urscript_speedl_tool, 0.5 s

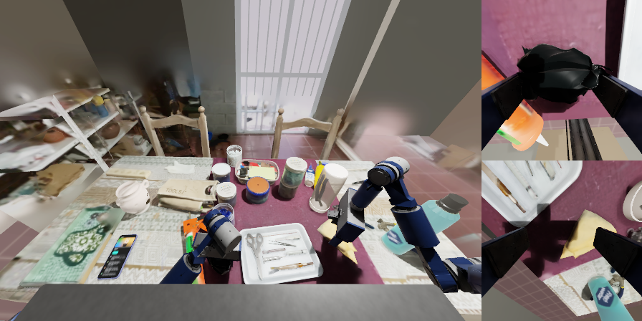R 365 587 287, 0 100 0, 50 0 87, 86. L -71 683 220, 0 100 0, 100 0 -10, 77. Base. Camera 719, 0 63 78, 100 -1 0

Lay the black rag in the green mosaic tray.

speedl(in_tool([0.000, 0.000, 0.000, 0.00, 0.00, 0.00]), a=5) # right
rq_move(0) # right
speedl(in_tool([0.003, 0.002, -0.038, 0.00, 0.01, 0.01]), a=5) # left
rq_move(34) # left
set_base([0.000, 0.000, 0.000])
